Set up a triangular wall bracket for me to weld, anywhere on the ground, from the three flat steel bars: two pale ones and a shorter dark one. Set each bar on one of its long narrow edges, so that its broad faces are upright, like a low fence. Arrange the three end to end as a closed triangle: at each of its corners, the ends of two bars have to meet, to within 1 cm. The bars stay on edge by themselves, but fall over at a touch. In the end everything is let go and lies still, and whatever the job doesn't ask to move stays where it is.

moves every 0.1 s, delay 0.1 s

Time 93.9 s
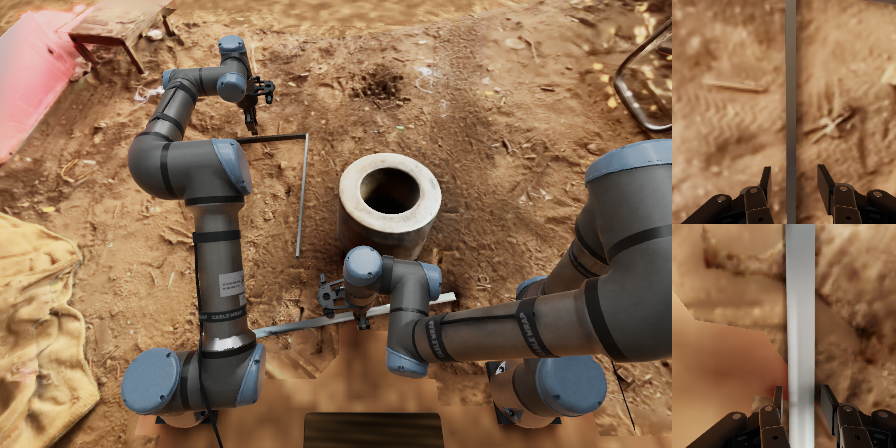C558 R512734325501600499483501598037 L426720490500600500511500401044

hold
R501501500500500500475
R501501500500500500478
R501501500500500500478
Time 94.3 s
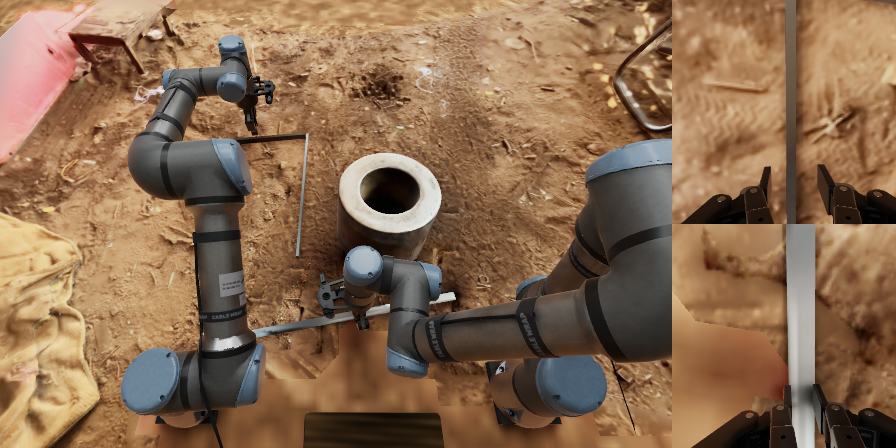C558 R511734325500600499483501598022 L426720490500600500511500401044

R501501500500500500478
hold
hold
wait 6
R501501500500500499514
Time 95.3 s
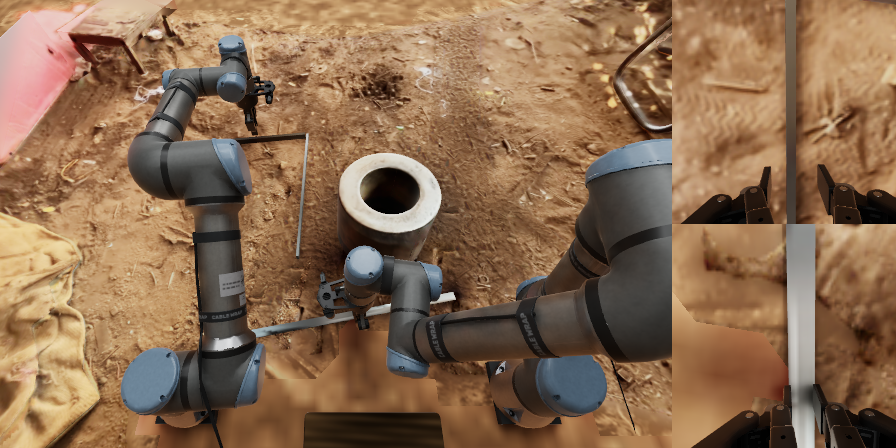C558 R511734325500600499483501598022 L426720490500600500511500401044

R501501500500500499507
R501501500500500499507
R501501500500500499507
R501501500500500500506
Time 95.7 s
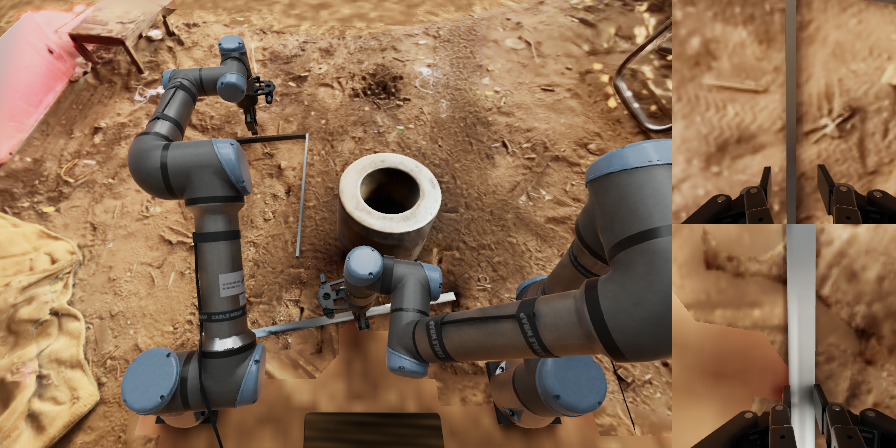C558 R512734324500600499483501598027 L426720490500600500511500401044

hold
hold
hold
hold
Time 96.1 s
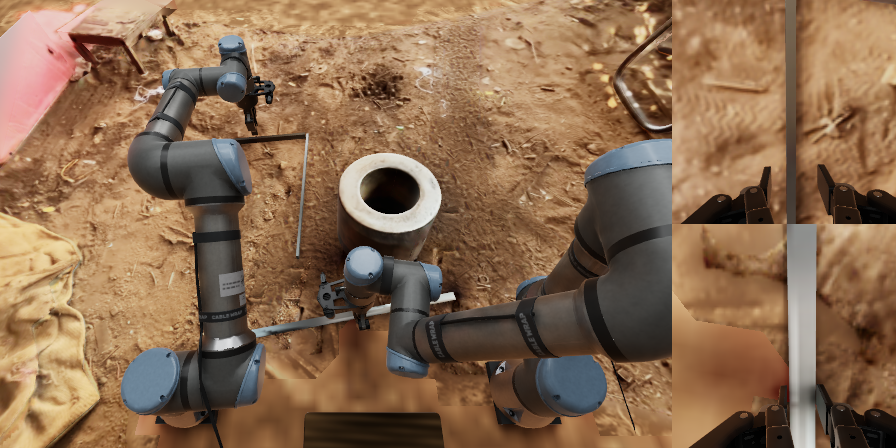C558 R512735324500600499483501598029 L426720490500600500511500401044

hold
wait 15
R500500500500500500471
R500500500500500500471
R500500500500500500471
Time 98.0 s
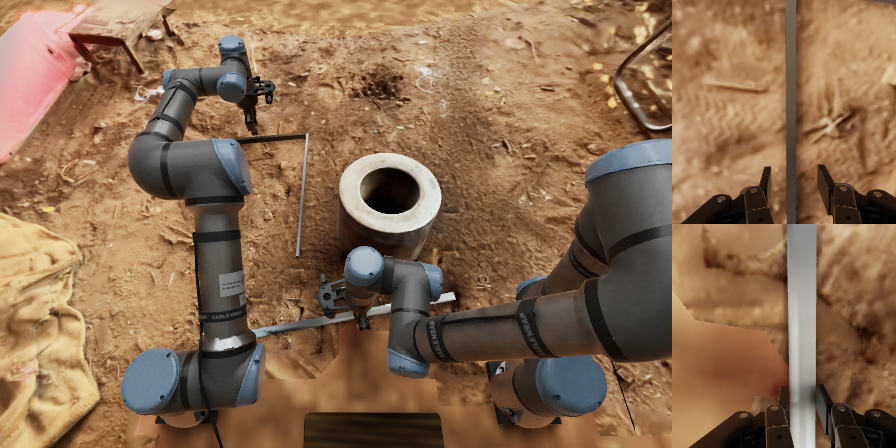C558 R512735324500600499483501598029 L426720490500600500511500401044

hold
R500500500500500500478
R500500500500500500478
R500500500500500500478
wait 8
R500496500 L501495499
R500491500 L503491497499498499500
R501479501499502500490 L508481491498495498500
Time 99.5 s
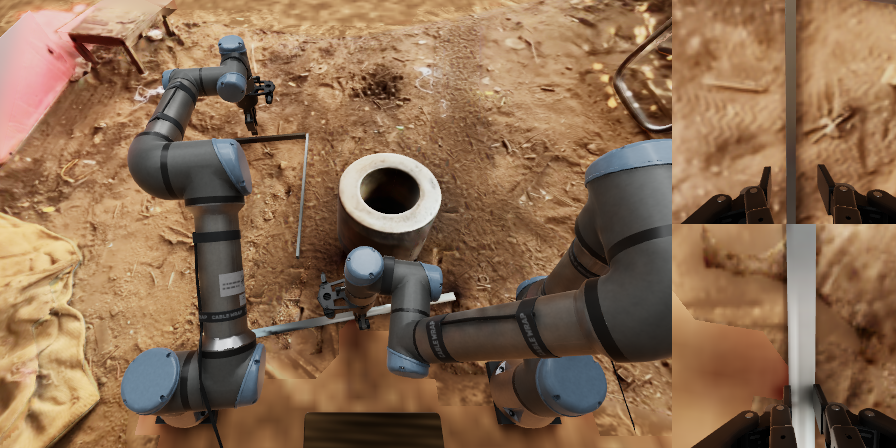C558 R512735324500600499483501598022 L426720490500600500511500401044

R501468502498504501490 L514471486497493497500
R504456505496509503490 L522460478496489495500
R507447507494513505490 L529452471495486493500
R510441510492519507490 L534448465494483492500
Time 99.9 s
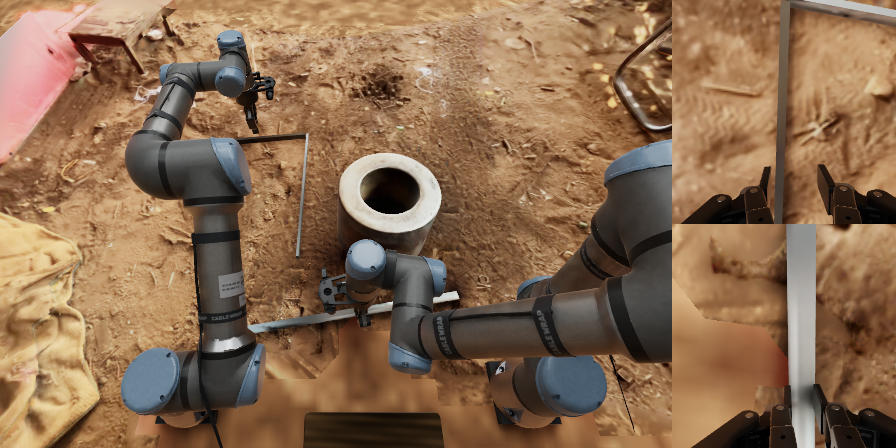C558 R512728325500600498486502599022 L428715487502600498516497401044

R513438512490523508490 L537446460493482491500
R514437514489527509490 L538445458492481491500
R516436515488528509490 L539444458492480490500
R516436516488529510490 L539444457492480490500
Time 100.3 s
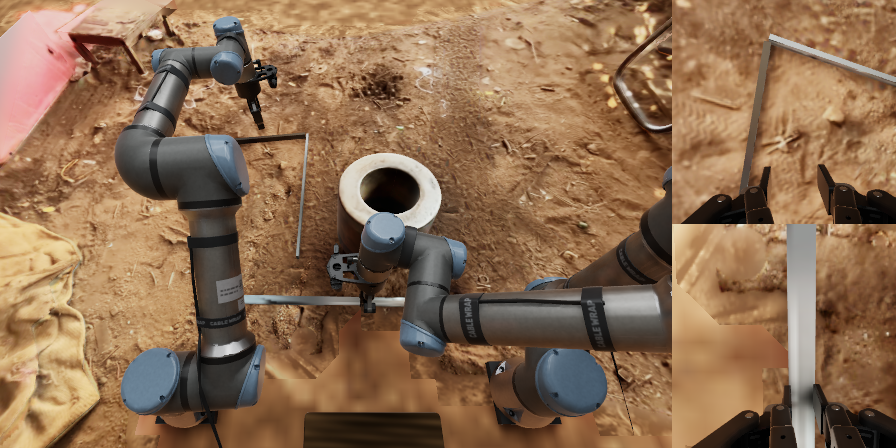C558 R515714328492599491503509600022 L436702478510599493530490405044

R516436516488530510490 L540444457492480490500
R517436516488530510490 L540444457492480490500
R517436516488530510490 L540444457492480490500
R517436516488530510490 L540444457492480491500
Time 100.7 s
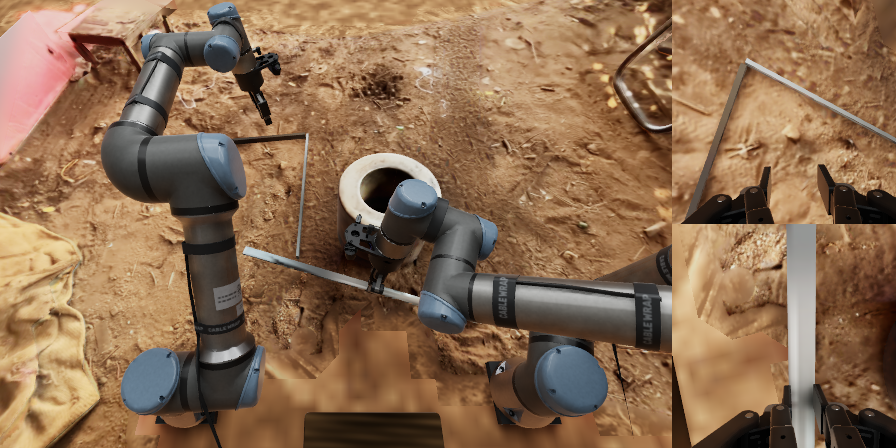C558 R520699331481597485526520594022 L445689467519597488544481413044

R517436517488530510490 L540444458492480491500
R516436517488530510490 L540444458492480491500
R516436517487530510490 L540444458492480490500
R516436517487529510490 L540444457492480490500
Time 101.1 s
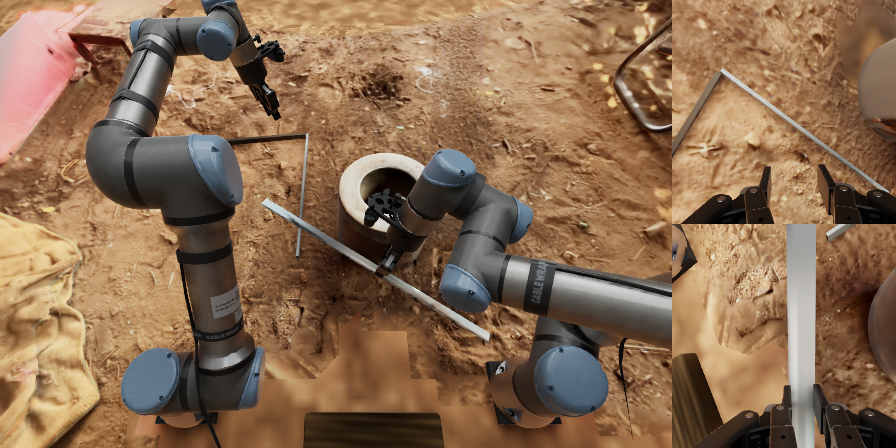C558 R524684335469593482547532583022 L454675457529595486557471423044

R517436517487529510490 L540444457492480490500
R517436517488529510490 L540444457492480490500
R517436517488530510490 L539444457492480490500
R513437520488529510490 L539444457492480490500
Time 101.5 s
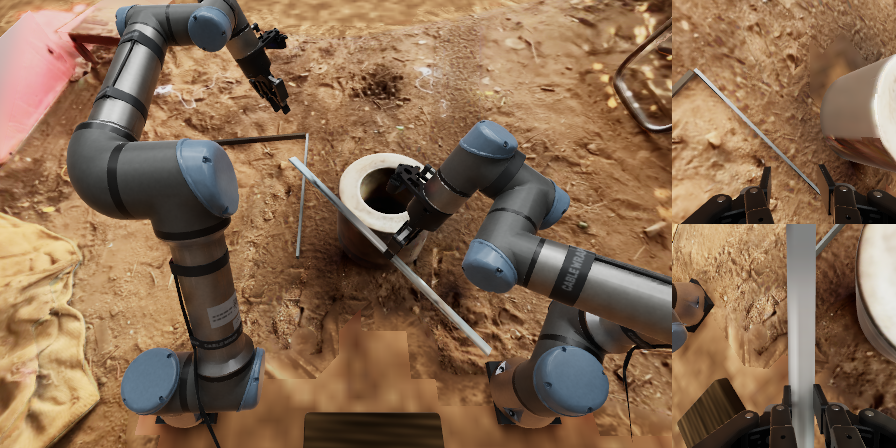C558 R528669339456588482562544565022 L463662447539591485566461435044

R509437524488528510490 L539444458492480490500
R500439533489526509490 L539445458491480490500
R491440542490524508490 L540445458491480490500
R480442552491521507490 L540445458491480490500
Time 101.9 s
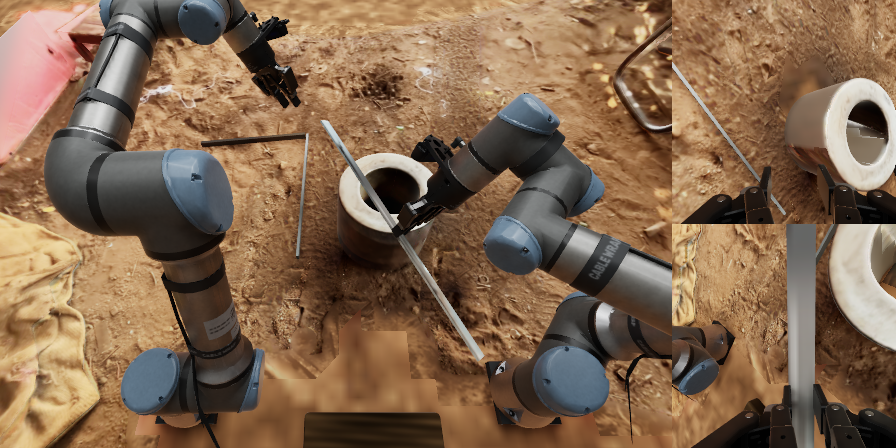C558 R530654345445583485571555545022 L472649436548586486572452450044

R472444560492519506490 L540444457492480491500
R466445566493517506490 L539444457492480491500
R472458552495513505490 L530457467494485493500
R471458554495513504490 L530458468494485493500
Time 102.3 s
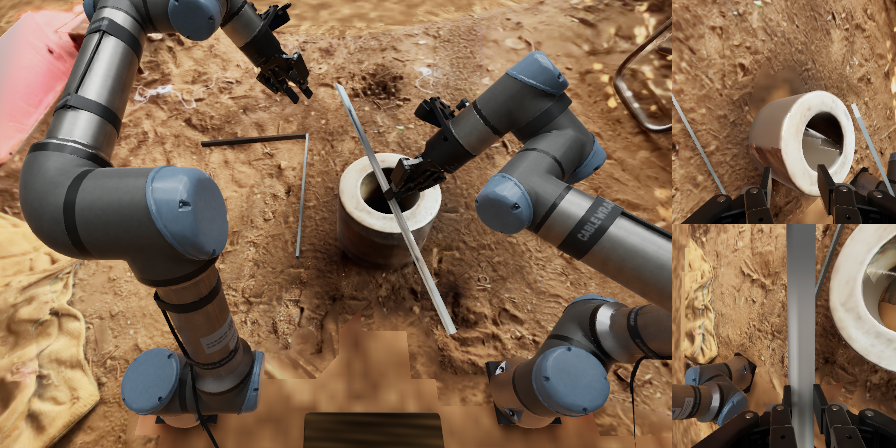C558 R525641358439578490574561529022 L481636426557582489575443467044

R469458556495513504490 L531457468494485492500
R465454562494514505490 L534453464493483491500
R462450567494515505490 L536448462493482491500
R471461553495511504490 L528459470495486493500
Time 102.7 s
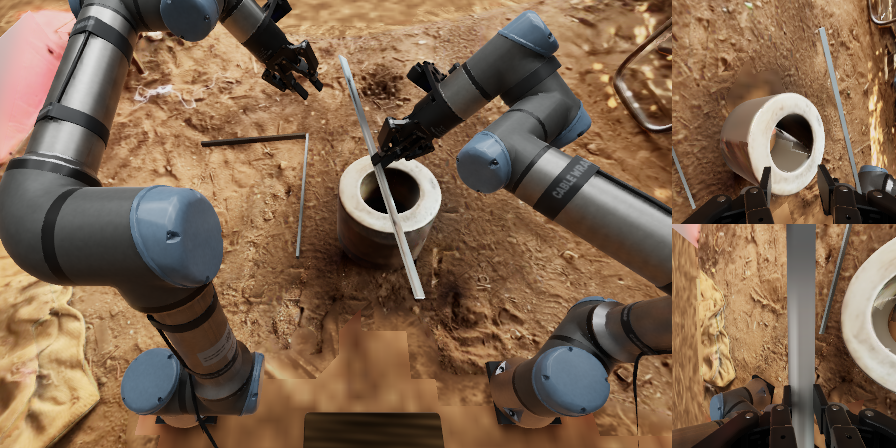C558 R518630372435576493574565518022 L488625418563577492575437480044

R470460555495512504490 L529458470495486493500
R472463552495511504490 L528460474495488494500
R471462552495512504490 L529459475495488494500
R475467545496510504490 L526464481496491495500
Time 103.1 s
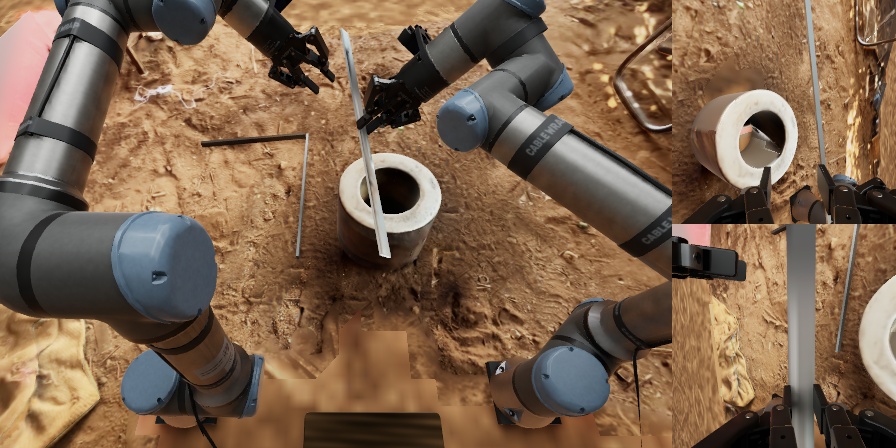C558 R511621386432573497573568508022 L495615411568573496573432492044

R479472537497508503490 L522470486497493497500
R486481525498505502490 L515479491499496498500
R491488515498503501490 L509486495
R495494508 L505491497
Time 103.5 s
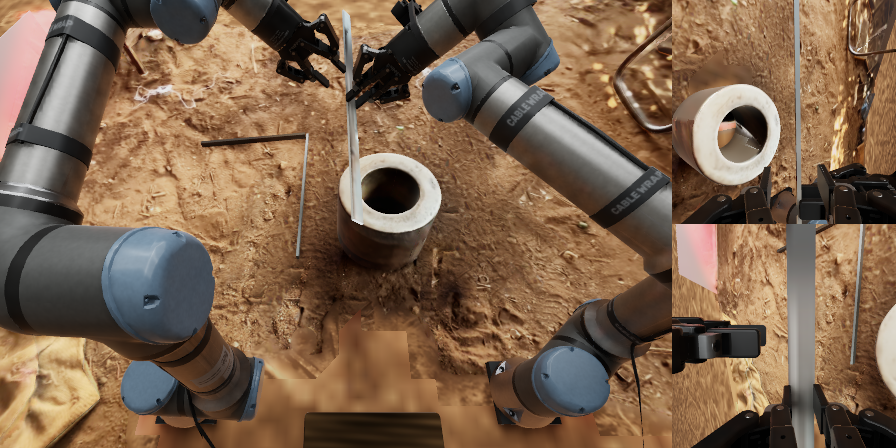C558 R506614395430572500572570501022 L500608407570571498571430499044

R497497504 L503495499
R498498502 L502497499
R499499501 L501497500
L501498500
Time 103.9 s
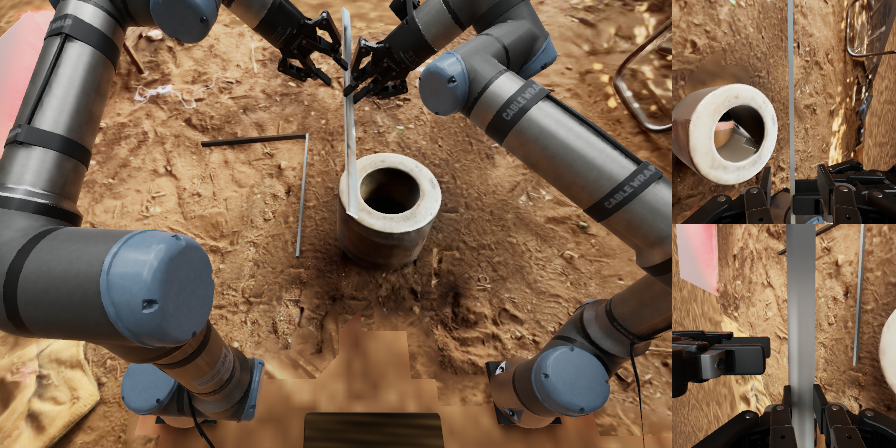C558 R506613397430571500571570499022 L501607406570571499571430499044

hold
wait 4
R495494500501500501490
R491487500501500502490
R485482500
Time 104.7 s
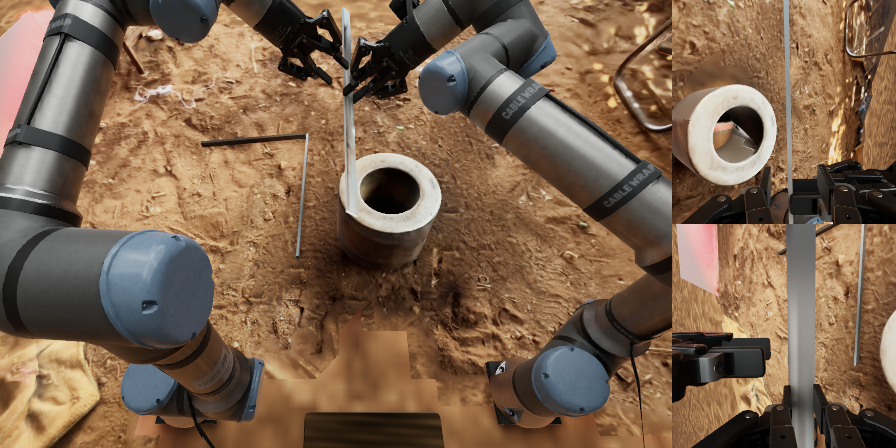C558 R505612397430571500571570499022 L501606406571571499571429499044

R481479499
R483482499
R487487499
R491492499
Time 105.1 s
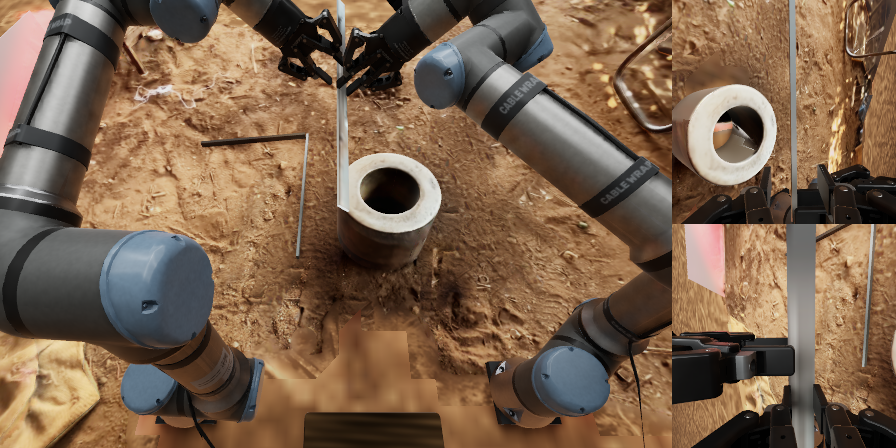C558 R502608397429570501570571500022 L501606406571571499571429499044

R495495500
R497498500
R498499500
hold
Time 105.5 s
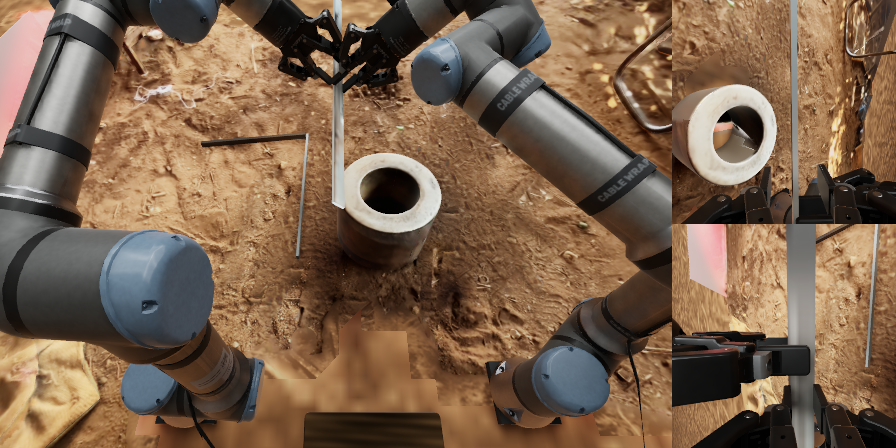C558 R500606397429570501570571500022 L501606406571571499571429499044

hold
hold
hold
L500500500500500500460
L500500500500500500460
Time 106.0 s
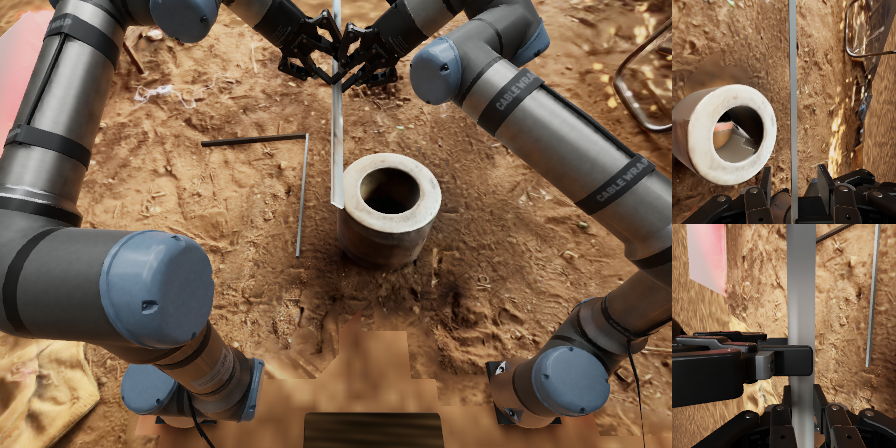C558 R500606397429570501570571500022 L501606406571571499571429499044

L500500500500500500460
hold
L500500500500500500463
L500500500500500500478
